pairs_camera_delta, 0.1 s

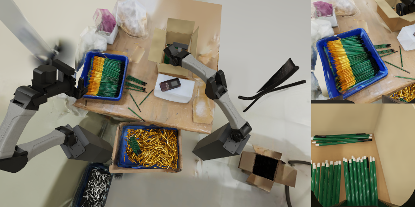R 151 -268 1160, 23 -34 91, 95 26 -15, 54. L -364 -77 816, 38 -36 85, 86 49 -18, 74. Camera 1000, 1 -36 -93

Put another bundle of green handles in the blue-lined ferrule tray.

R: position x=-4 y=-6 z=-20 rotation rx=+1.5 ry=-1.1 rz=-0.1 grip=-41 | L: position x=+0 y=+0 z=+0 rotation rx=+0.1 ry=+0.0 rz=+0.0 grip=+1
